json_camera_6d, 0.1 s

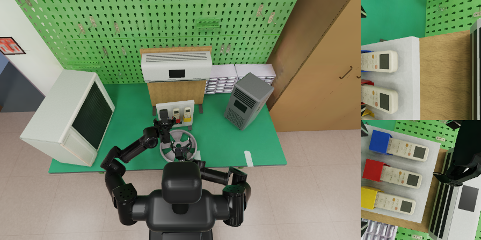R 0 121 1306, -12 -91 41, 97 -20 -15, 107. L -106 -15 1265, -10 -47 88, 99 -9 7, 107. Camera 1394, 0 -52 -86
{"right": {"position": [0.000, 0.121, 1.306], "rotation": [-0.219, -0.375, -0.901, 0.968, -0.198, -0.153], "gripper": 0.107}, "left": {"position": [-0.106, -0.015, 1.265], "rotation": [-0.050, -0.876, -0.479, 0.993, -0.094, 0.068], "gripper": 0.107}}

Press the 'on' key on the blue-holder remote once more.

{"done": true}
